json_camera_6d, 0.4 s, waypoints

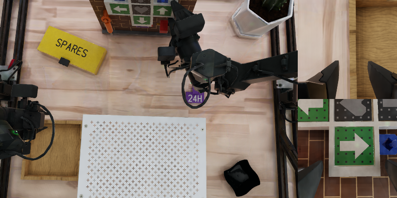R 62 -218 579, -37 -92 14, -1 -14 -99, 74. L -309 66 672, 33 14 94, -3 99 -14, 32. Camera 742, 0 -14 -99
{"right": {"position": [0.062, -0.218, 0.579], "rotation": [-0.928, 0.370, -0.047, -0.007, -0.144, -0.990], "gripper": 0.074}, "left": {"position": [-0.309, 0.066, 0.672], "rotation": [0.945, -0.017, -0.327, -0.029, 0.990, -0.135], "gripper": 0.032}}

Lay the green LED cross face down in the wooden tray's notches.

{"right": {"position": [0.060, -0.223, 0.580], "rotation": [-0.928, 0.368, -0.055, 0.003, -0.140, -0.990], "gripper": 0.023}, "left": {"position": [-0.310, 0.066, 0.672], "rotation": [0.945, -0.017, -0.326, -0.029, 0.990, -0.135], "gripper": 0.032}}
